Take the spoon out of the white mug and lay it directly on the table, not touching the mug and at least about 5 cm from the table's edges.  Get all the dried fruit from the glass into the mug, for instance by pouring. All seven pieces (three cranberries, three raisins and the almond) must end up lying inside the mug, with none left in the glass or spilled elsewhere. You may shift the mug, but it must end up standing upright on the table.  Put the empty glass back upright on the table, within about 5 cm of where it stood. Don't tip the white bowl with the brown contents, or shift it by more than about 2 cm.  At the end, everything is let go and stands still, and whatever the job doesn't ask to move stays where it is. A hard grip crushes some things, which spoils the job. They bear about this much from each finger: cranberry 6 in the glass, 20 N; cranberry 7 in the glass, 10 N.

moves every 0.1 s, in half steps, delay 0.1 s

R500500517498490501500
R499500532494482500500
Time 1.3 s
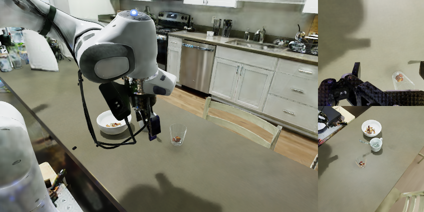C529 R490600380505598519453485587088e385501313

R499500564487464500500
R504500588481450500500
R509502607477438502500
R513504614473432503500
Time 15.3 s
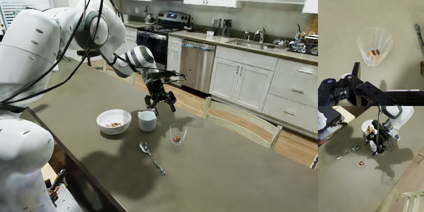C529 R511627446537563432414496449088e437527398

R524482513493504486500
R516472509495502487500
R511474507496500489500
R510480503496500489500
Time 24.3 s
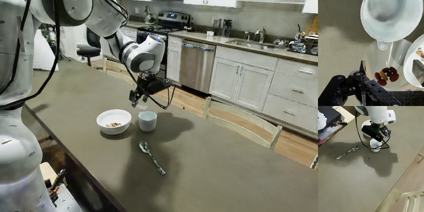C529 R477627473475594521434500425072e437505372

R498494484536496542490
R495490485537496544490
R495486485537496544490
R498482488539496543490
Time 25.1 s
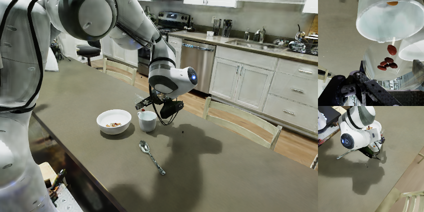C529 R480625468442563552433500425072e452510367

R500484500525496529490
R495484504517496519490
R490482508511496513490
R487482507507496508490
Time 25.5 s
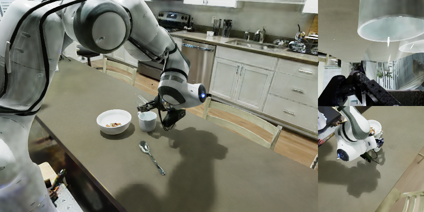C529 R481625467435550558433500426072e459515366

R486482503506496506490
R487482500505496507490
R489484498505496507490
R492488496504496505490
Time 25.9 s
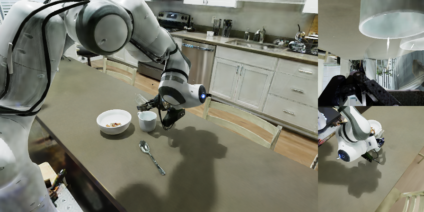C529 R481624468434547558434500425072e460516366

R497494497
R499498496
hold
R497502499
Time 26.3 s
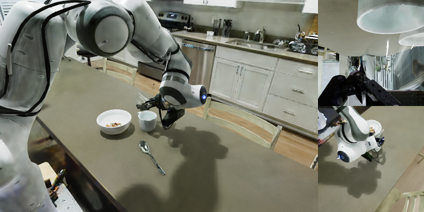C529 R480623468432545559434500424072e460516365

hold
hold
hold
R501504497
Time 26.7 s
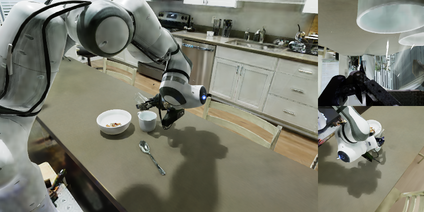C529 R480623468432544558435500424072e460516365

R499504496
R499502498
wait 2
R506498494491502493490
R513492489483504487490
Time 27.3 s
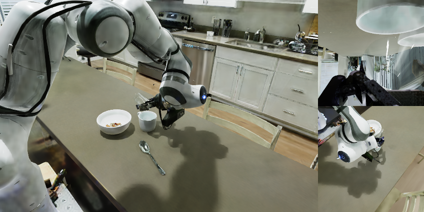C529 R480623468432545558435500424072e460515365

R525486480467506473490
R535476473453510464490
R541468466445512454490
R542464462442514451490
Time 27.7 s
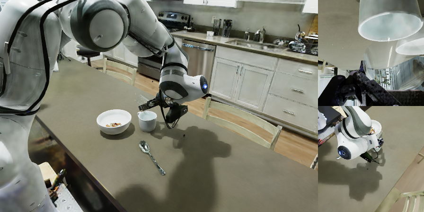C529 R484623465438560550435497424072e456513365

R541468455441514449490
R543476448441516449490
R546484445441516449490
R549488446443518448490
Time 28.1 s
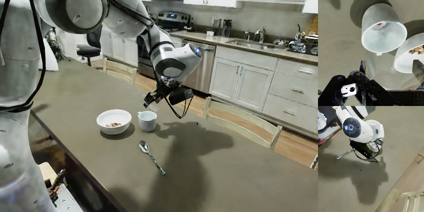C529 R491620460457585529432491427072e446506365

R550490448445518447490
R553490451448518449490
R554492455448516449490
R557492458448516449490
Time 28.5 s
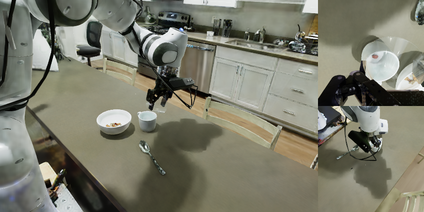C529 R499620451482598502426488433072e441504367

R557496458448514450490
R558500460448514450490
R559508464449514452490
R562516465446514451490
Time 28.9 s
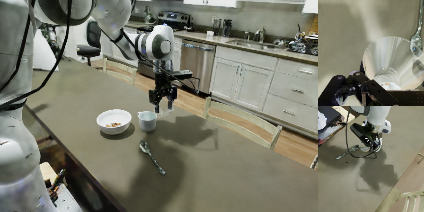C529 R506619443505597477422489439072e439505370

R563524467446514451490
R563530469448514450490
R560540472452512454490
R556548473454510455490
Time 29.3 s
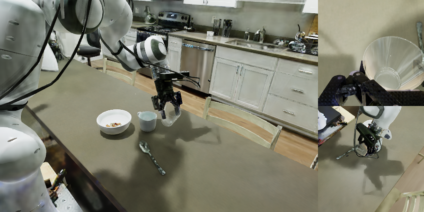C529 R516623434527581447416493446072e441512380

R548564481461508461490
R542576487469508467490
R528576496479506476490
R520572503488504483490
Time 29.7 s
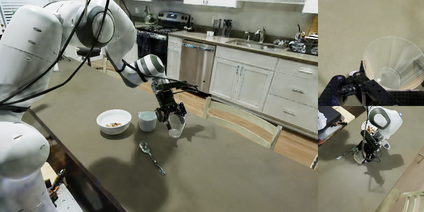C529 R523633429537563432414496449072e444523391

R512552509493504487490
R508534512499502490490
R505514513501502491490
R502502512502502493490
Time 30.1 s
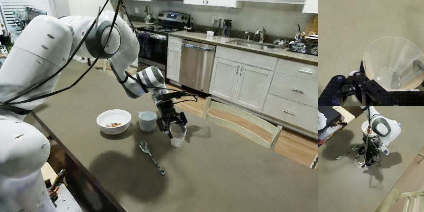C529 R524643428539558428413497451072e446531397

R500502511
R499502509
R496502508
R496502508
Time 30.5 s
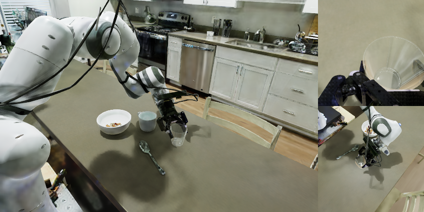C529 R525643429540557428413498451072e446532397

R496502506
R496502506
R497502503
hold
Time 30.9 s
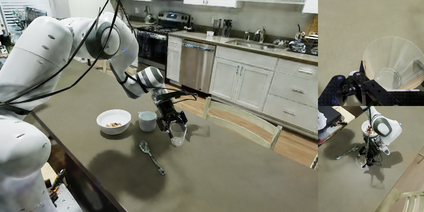C529 R525643430541556428413500451072e445532398

hold
hold
hold
hold
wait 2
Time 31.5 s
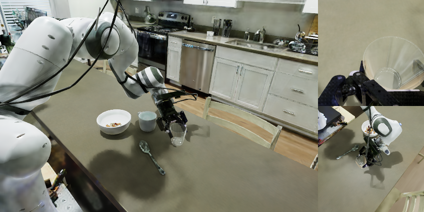C529 R525643430540556428413500451072e445532398

R497502499501500502517
R497502499501500502517
R497502499501500502517
R500502500501498502510
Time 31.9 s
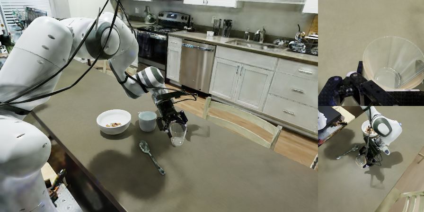C529 R525643430540557428413500451077e445532398

hold
hold
hold
hold
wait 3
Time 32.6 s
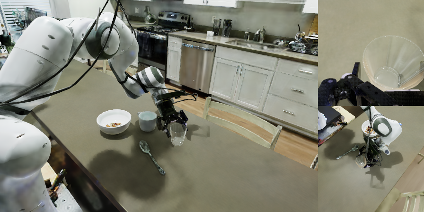C529 R525643430540557428413500452088e445532398

hold
R493492509
R487484522
R475464543
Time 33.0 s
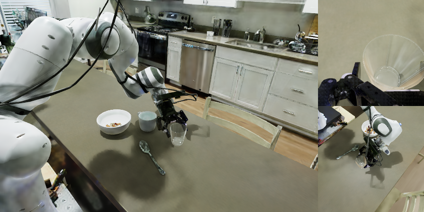C529 R525643430540557428413500451088e445532398

R465444561
R458418568
R455402569
R461404557
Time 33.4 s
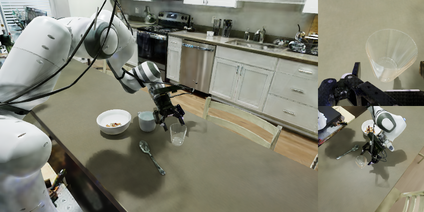C529 R522639437541558430414500449088e443532399

R469410543
R478440523
R486464509498506501500
R490482501496506501500
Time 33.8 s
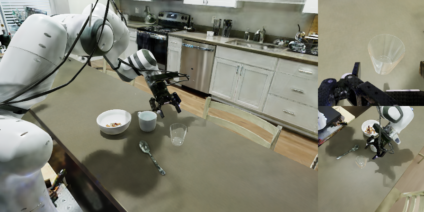C529 R517626445542558430414501449088e440530399

R491488499496506501500
R491490499
R492490501
R494492502
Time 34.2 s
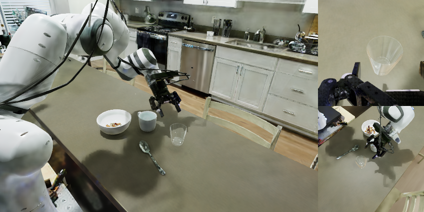C529 R517625445541558429413500450088e440530399

R495496504
R498500505
R499504503
R501504502
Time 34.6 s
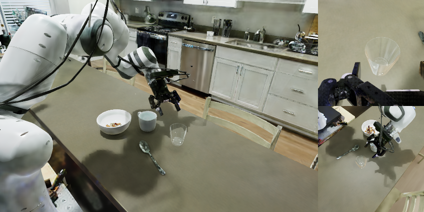C529 R516624445539558428413500451088e440530399

hold
hold
hold
hold
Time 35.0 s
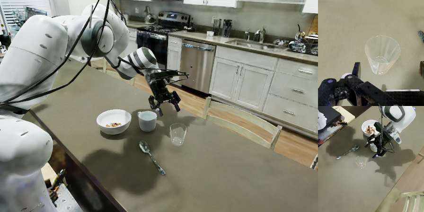C529 R516625445539557428413499451088e440531400

hold
hold
hold
hold
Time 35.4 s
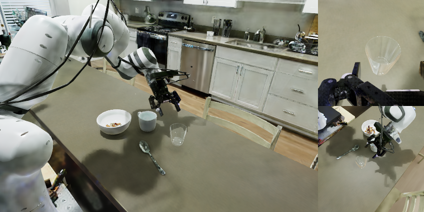C529 R516625445539557428413500452088e440531400

hold
hold
hold
hold
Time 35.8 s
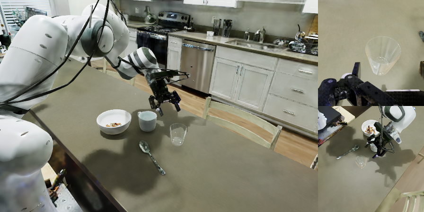C529 R516625445540557428413500452088e440531400

hold
hold
hold
hold
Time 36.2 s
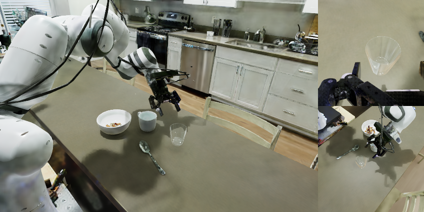C529 R516625445540557428413500452088e440531400

done
